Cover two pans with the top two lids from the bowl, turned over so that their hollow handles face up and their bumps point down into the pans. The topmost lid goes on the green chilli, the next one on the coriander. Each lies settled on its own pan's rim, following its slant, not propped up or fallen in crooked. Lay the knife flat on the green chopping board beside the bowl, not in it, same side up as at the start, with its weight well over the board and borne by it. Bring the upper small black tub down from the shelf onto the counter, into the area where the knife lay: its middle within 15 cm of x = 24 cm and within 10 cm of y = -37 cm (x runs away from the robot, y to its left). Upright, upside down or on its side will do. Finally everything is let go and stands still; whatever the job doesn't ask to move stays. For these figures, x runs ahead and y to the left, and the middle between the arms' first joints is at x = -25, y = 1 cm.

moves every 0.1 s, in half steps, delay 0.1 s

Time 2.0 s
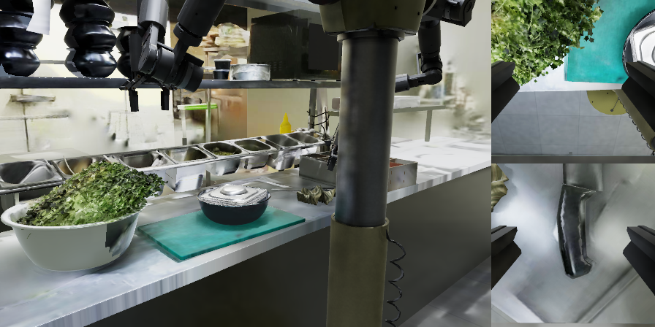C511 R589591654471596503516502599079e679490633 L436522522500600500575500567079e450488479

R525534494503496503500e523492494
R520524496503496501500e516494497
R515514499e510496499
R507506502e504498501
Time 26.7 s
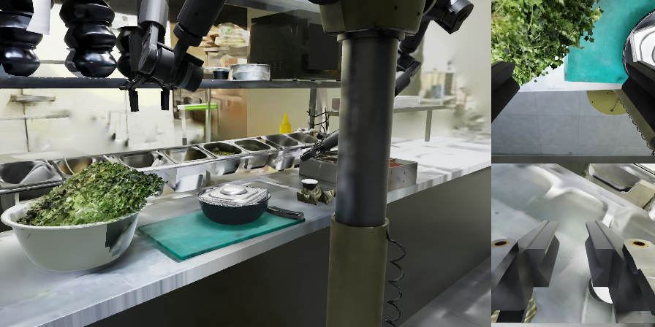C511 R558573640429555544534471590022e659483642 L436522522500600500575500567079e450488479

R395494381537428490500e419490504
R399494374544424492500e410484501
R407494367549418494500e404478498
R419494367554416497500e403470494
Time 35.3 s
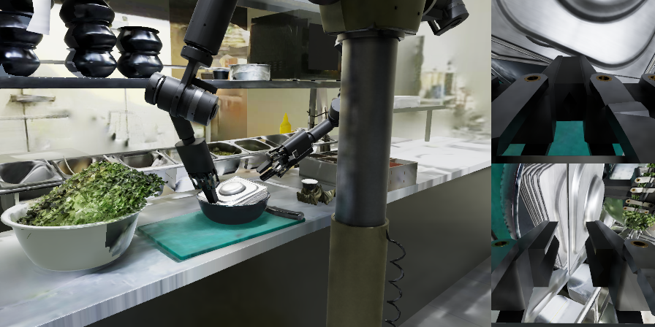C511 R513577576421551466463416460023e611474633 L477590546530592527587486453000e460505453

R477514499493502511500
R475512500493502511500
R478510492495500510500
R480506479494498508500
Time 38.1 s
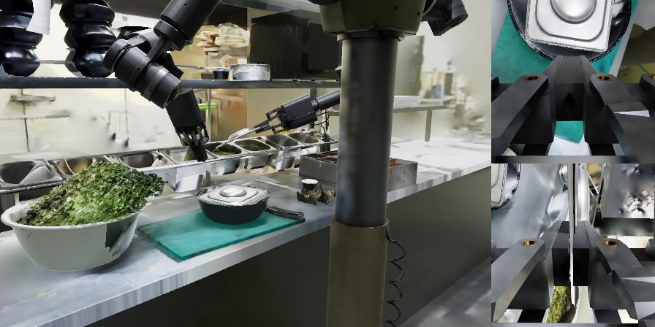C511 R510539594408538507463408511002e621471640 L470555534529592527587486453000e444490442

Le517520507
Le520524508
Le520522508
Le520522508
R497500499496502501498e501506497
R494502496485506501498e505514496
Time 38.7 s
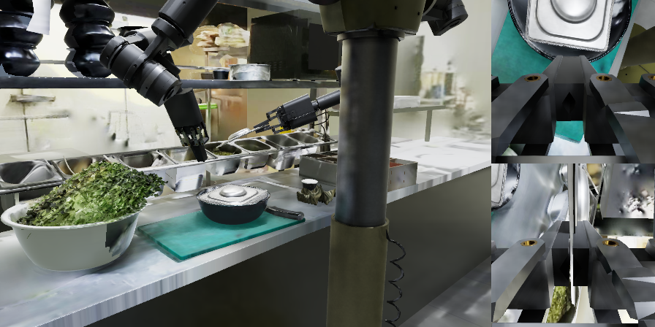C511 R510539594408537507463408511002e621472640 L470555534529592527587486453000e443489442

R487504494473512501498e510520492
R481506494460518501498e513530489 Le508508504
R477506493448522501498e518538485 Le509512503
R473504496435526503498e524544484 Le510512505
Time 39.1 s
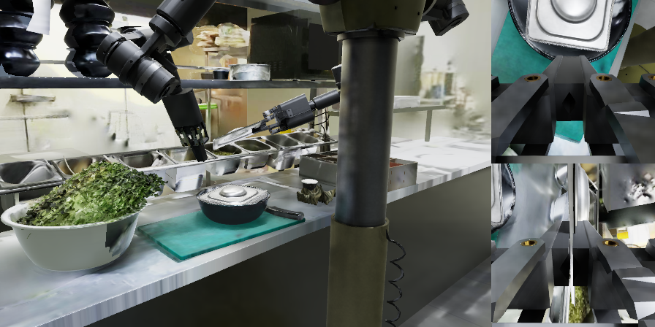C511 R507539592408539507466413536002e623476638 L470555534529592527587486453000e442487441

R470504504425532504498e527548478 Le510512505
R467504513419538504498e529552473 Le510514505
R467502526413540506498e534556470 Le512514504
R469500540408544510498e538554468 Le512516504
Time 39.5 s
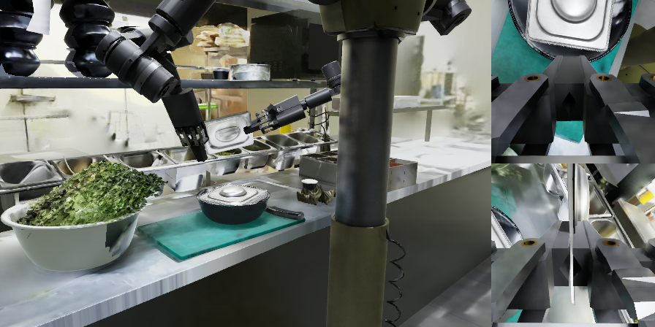C511 R500539594409540507484448584002e629486634 L470555534529592527587487453000e441487441

R473502558407548512498e539554466 Le512516504
R479504575406550515498e540552463 Le512516504
R488506595405550517498e544548462 Le513516506
R500506612408552520498e547544463 Le513516506
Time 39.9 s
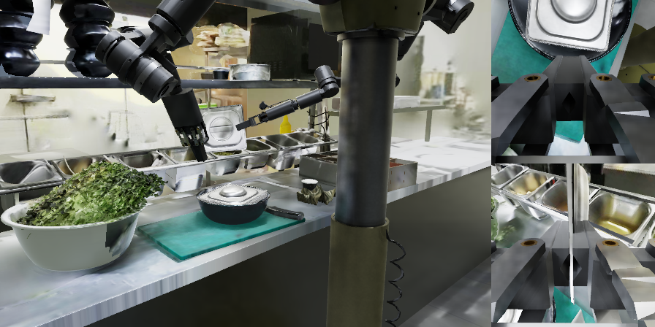C511 R494539607408538512519515597002e637496627 L470555534529592527587487453000e441487441

R514510628411554524498e546540461 Le513516506
R527514638418554525498e545536464 Le513516506
R544520643423552528498e545532466 Le513516506
R557520645432550529498e544528466 Le513516506
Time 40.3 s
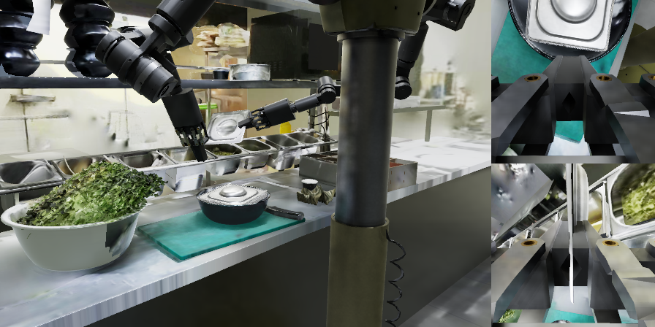C511 R497541635409533526542573554002e646504619 L470555534529592527587486453000e441487441

R569520643440548529498e540522470 Le513516506
R576522633448544528498e537518473 Le513516506
R577518622456540527498e534516476 Le513516506
R573516604465534522499e529512480 Le513516506
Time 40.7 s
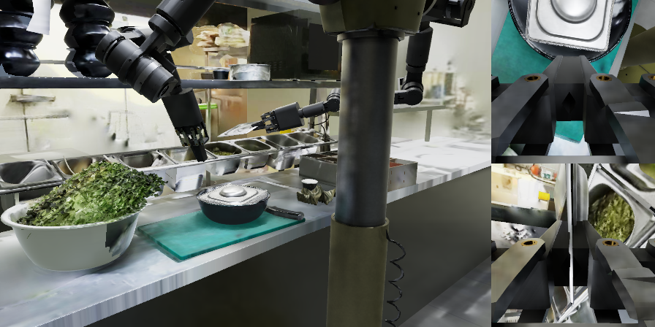C511 R511545665414529543533594503002e654509613 L470555534529592527587487453000e441487441

R565514581473526520499e524508484 Le513516506
R549510559480520515498e520506489 Le513516506
R530506534488512508499e511504494 Le513516506
R513504513e505502496 Le513516506
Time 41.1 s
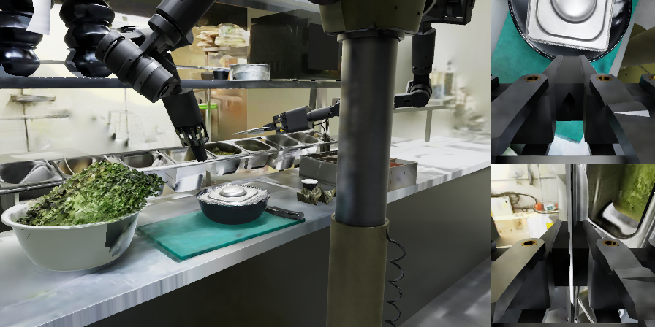C511 R523547680419527553519596480002e659511610 L470555534529592527587487453000e441487441

R503502503 Le513516506
Le513516506
Le513516506
Le513516506
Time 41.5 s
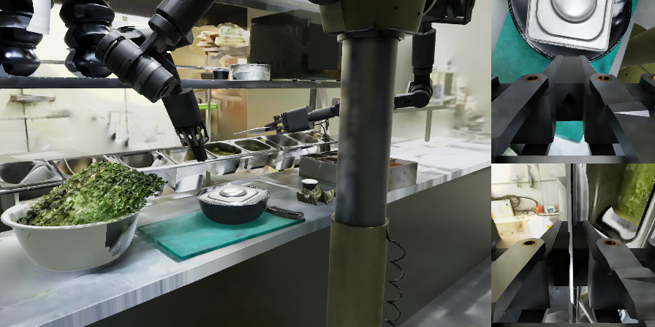C511 R524547681420527553519596479002e659511610 L470555534529592527587487453000e441487441

R497510505
R494520513
R492522515
R492520513
R490520514
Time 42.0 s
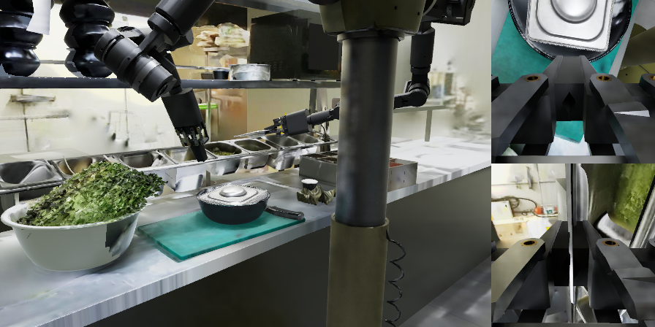C511 R524551684420527554519596480002e657510612 L470555534529592527587487453000e441486441

R490520514
R494524506494500494514
R500526500487502487514
R501526502482502483528
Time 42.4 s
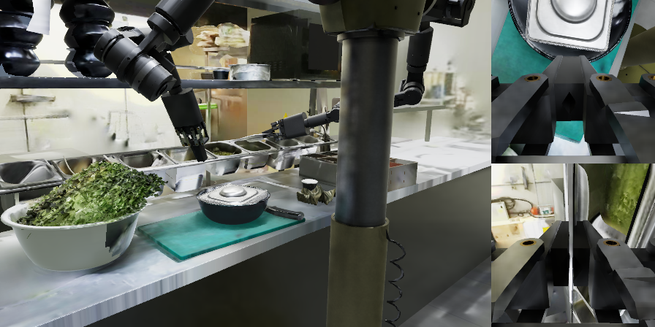C511 R522556685421533553523594475012e653508616 L470555534529592527587487453000e441486441

R497528503478504480519
R496516506487502485511
R496516506484502484512
R494524506478504478511
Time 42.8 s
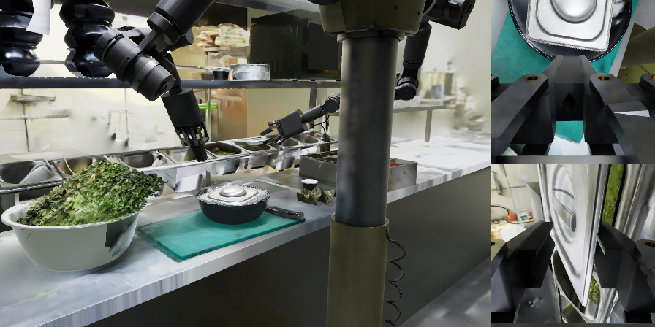C511 R521561686427547549532587464031e650504622 L470555534529592527587487453000e441486441

R494512506485502486508
R497510503484502484500
R499522498477504476500
R503522495478504478500
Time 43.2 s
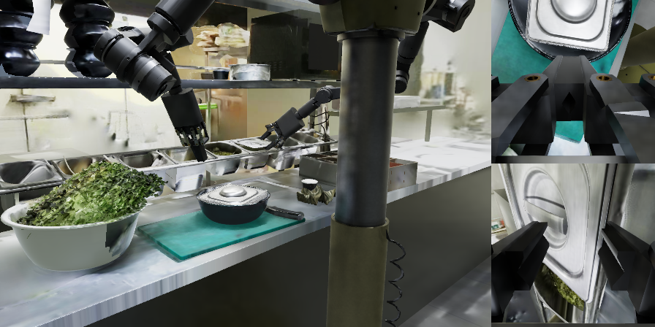C511 R522566687436564543544576451040e644498628 L470555534529592527587487453000e441486441

R503516491482502485500
R508520491490500491500
R504518494
R506514492
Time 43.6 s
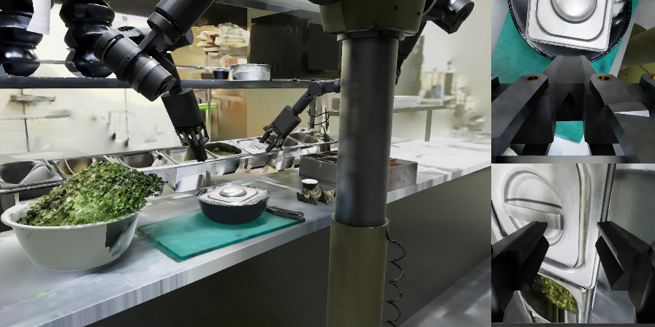C511 R522569686443574537550566444040e638494631 L470555534529592527587487453000e441486441

R509510490
R531476466
R550446443
R557430443501500497484
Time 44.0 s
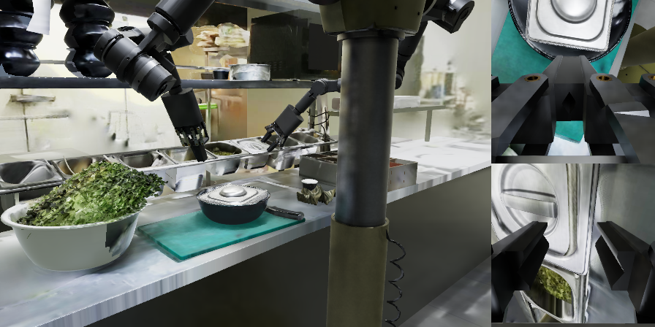C511 R525566680442573536549566443040e642495631 L470555534529592527587487453000e441486441

R554422448499500498484
R530454471500500500489
R511490494
R503502501
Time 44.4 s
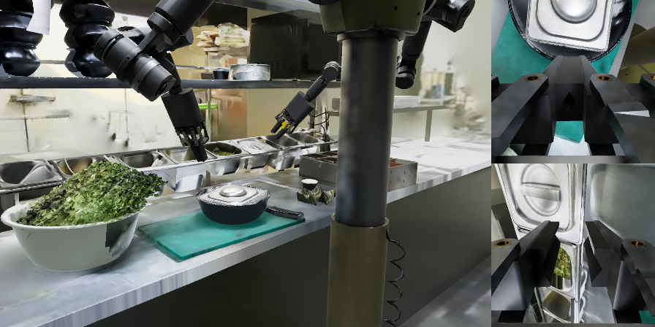C511 R533554672443573536549566444022e653494633 L470555534529592527587487453000e441486441

hold
hold
R499502496502498499500e497500499
R491504486507490496500e494500500
R480506473515480493500e487498500
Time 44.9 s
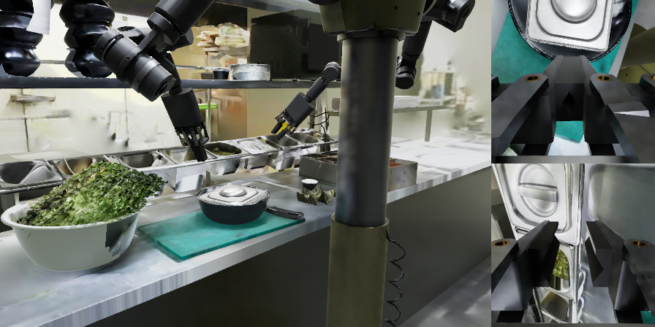C511 R533555671443574536551566445022e653494633 L470555534529592527587487453000e441486441

R467508458520472491500e481498500
R460510444528462489500e475496500
R452508434535454486500e470496499
R449508422541446484500e464494499
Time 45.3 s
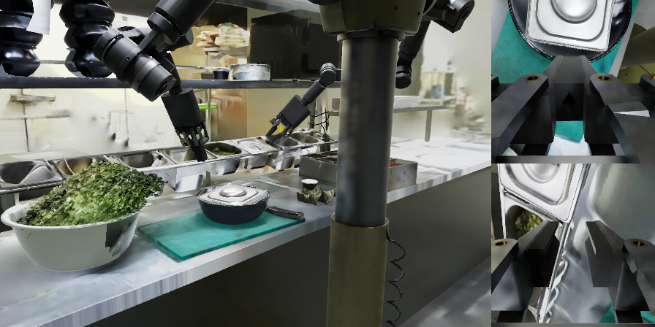C511 R527557661440572535567569472022e649494633 L470555534529592527587487453000e441486441

R443506412547438484500e460490501
R442506403554432484500e458488501
R444502394560428484500e454486501
R447502385565422487500e452482501
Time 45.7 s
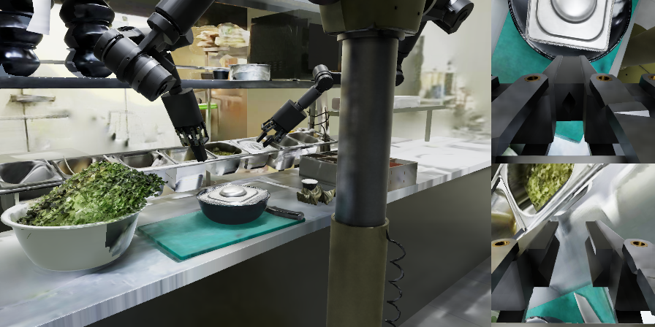C511 R515559642433568531574559532022e641492633 L470555534529592527587487453000e441486441

R452500381570418487500e453478503
R460500381577416489500e448476503
R466502379580414492500e448472503
R477506381582414494500e448468503
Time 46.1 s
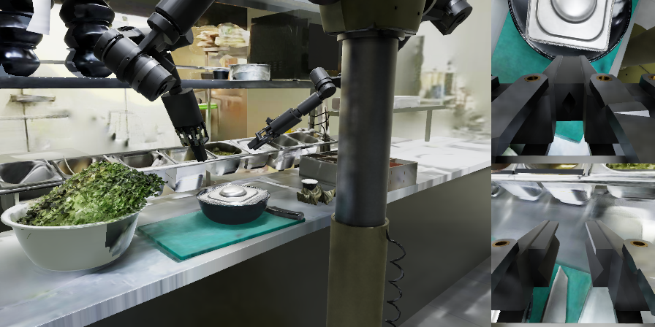C511 R506559617423560521538517591022e631487634 L470555534529592527587487453000e441486441

R489508386583414495500e448466503
R499512391584412499500e450464502
R509516402583414502500e452462501
R519522413581418502500e453460499
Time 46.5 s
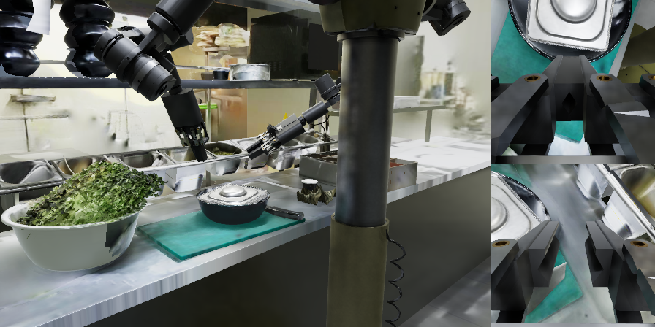C511 R505562593416554503475456586022e620480634 L470555534529592527587487453000e441486441

R526526428580420505500e455460498
R533528440574424507500e459460497
R536528456568430507500e463462498
R536528469561436507500e465464497
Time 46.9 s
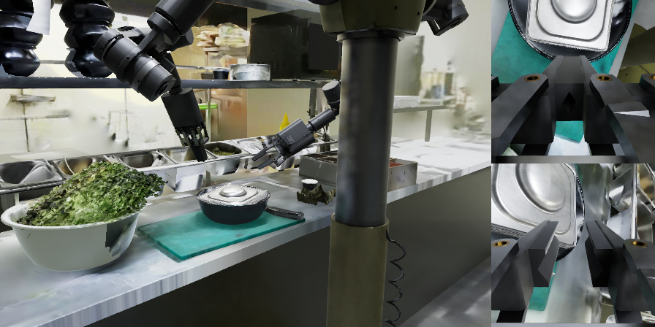C511 R511568578417554485444421524022e612472634 L470555534529592527587487453000e441486441

R534528482554444505500e469466496
R530524490546454506500e475472496
R524520496535462505500e480478496
R519514500527472504500e486482496
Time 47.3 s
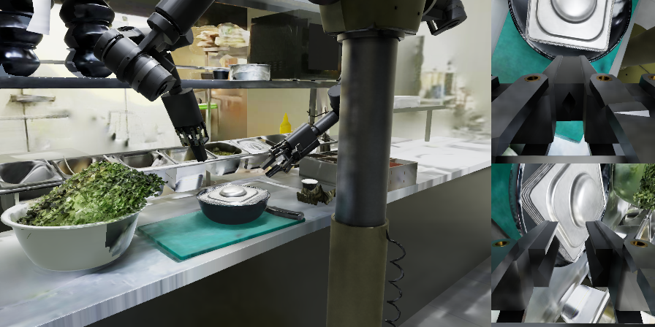C511 R518573575423559475448420471022e606466633 L470555534529592527587487453000e441486441

R511508501515484501500e491490499
R504504501504494501500e497496499
hold
hold
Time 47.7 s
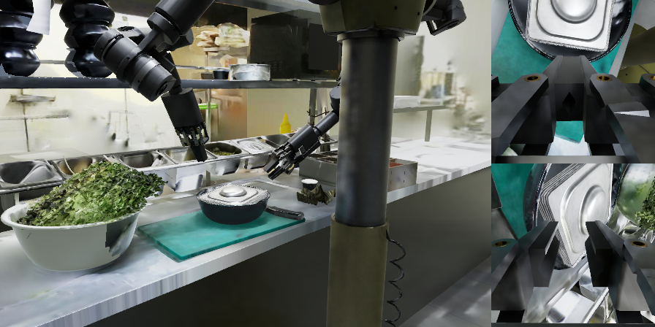C511 R521575574425560472453422458022e604464633 L470555534529592527587487453000e441486441

hold
hold
L504516507e503506508
L515560525502502506500e512518517
L530604539504508513500e522532527
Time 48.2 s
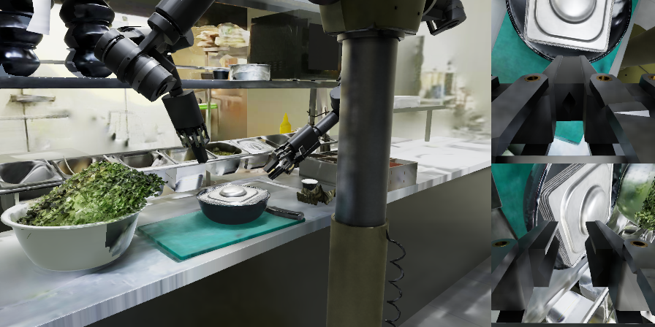C511 R521575575425560472453422458022e604464633 L471558535528592527587487453000e441487442

L549620540510514516500e527538531
L558606535511518513500e528536527
L545570521508516510500e522524520
L520526510504506505500e510510509
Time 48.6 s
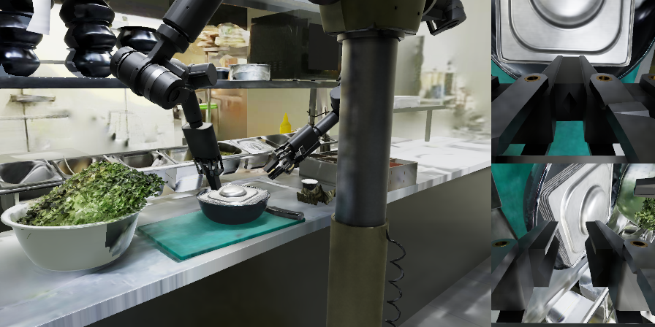C511 R521575575425560472453422458022e604464633 L481580542522593530583498444000e446493447

L505502503
hold
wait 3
L500512500
L502524499
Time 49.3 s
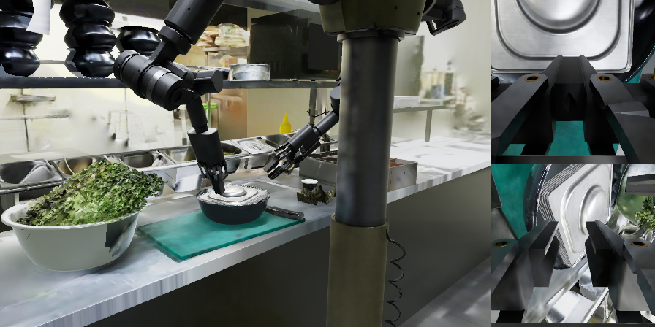C511 R521575575425560472453422458022e604464633 L482582543521593531582500443000e448495448

L504530499e534532495
L506528500e542538494
L506518498
L502518499
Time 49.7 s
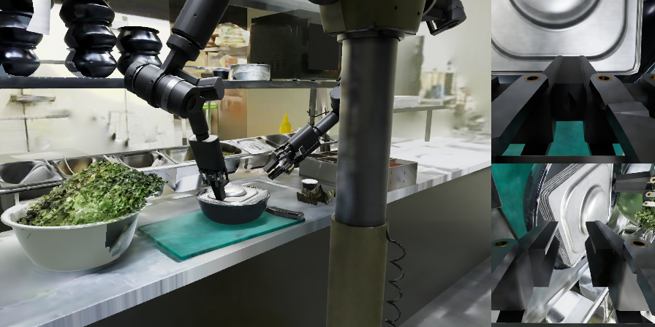C511 R521575575425560472453422458022e604464633 L483587543521593531582500443000e453500447

L500522500e527520499
L500524500e531524498
L504516499
L495506504
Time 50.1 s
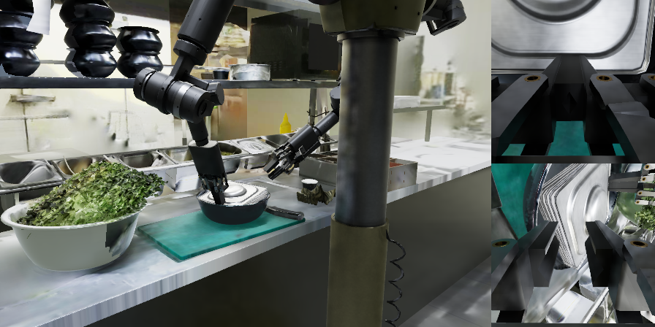C511 R521575575425560472453422458022e604464633 L482591543521593531582500443000e456503446

L487502506
L486502509
L488502508e510508509
L487502506e511508509
